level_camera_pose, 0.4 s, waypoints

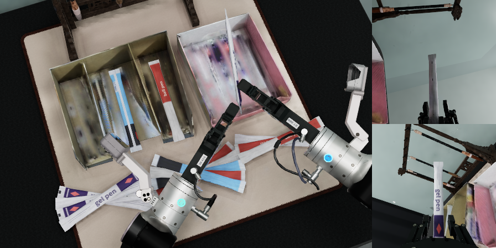R 101 824 348, -78 -1 63, 22 93 28, 34. L 77 839 314, 53 -28 80, -7 -96 -28, 17. Camera 1000, 0 95 33, 100 0 0
R525706337422499563522593528034 L519710328553472580493404472017

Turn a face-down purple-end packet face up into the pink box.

R524706337423499564522593528030 L519710328554472580493404472012
